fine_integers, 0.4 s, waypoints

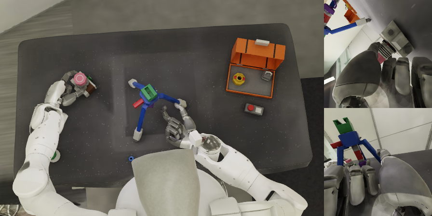R 426 -40 139, 84 30 46, 5 -87 48, 35, tips -49 -75 197, -46 -116 195, -23 -77 97, -4 -81 91, 15 -88 82. L 583 306 58, 37 -78 -51, 90 44 -1, 43, tips -47 72 199, -46 127 199, -21 75 100, -1 76 94, 18 83 84. Camera 75 26 1538, 24 -2 -97, -10 -100 0
42572,-3978,13943,13812,6812,25093,3499,-4949,-7541,19661,-4577,-11639,19537,-2312,-7749,9686,-358,-8057,9078,1541,-8762,8194,58281,30641,5832,11506,18508,-6660,4336,-4698,7213,19886,-4625,12654,19878,-2055,7529,10044,-98,7603,9433,1817,8276,8442

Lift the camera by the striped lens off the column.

42582,-3996,13930,13820,6823,25084,3740,-4948,-7550,19660,-4565,-11605,19528,-2312,-7749,9686,-358,-8057,9078,1541,-8762,8194,58266,30542,5778,11598,18412,-6676,6203,-4764,7077,19915,-4661,12748,19891,-2056,7531,10041,-100,7605,9430,1817,8276,8442
